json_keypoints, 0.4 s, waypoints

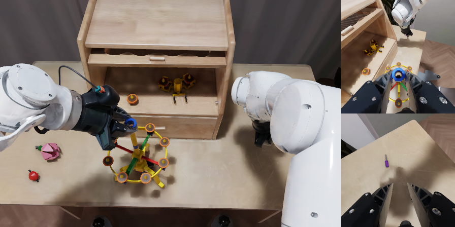R 467 -375 79, -6 -46 -89, -89 43 -16, 35. L 394 49 315, 22 -60 -77, -94 -35 0, 27. Camera 94 -45 861, 52 -1 -85, -1 -100 0
{"right": {"points": [474.3, -320.1, 185.0, 491.3, -387.0, 83.1, 442.9, -363.2, 74.1]}, "left": {"points": [367.6, 121.0, 407.2, 372.2, 40.9, 315.0, 416.1, 57.1, 315.0]}}

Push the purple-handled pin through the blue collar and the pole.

{"right": {"points": [465.6, -355.9, 145.3, 504.4, -439.9, 64.0, 451.8, -431.7, 49.3]}, "left": {"points": [368.2, 126.4, 401.4, 384.0, 49.1, 310.4, 402.8, 55.8, 310.1]}}
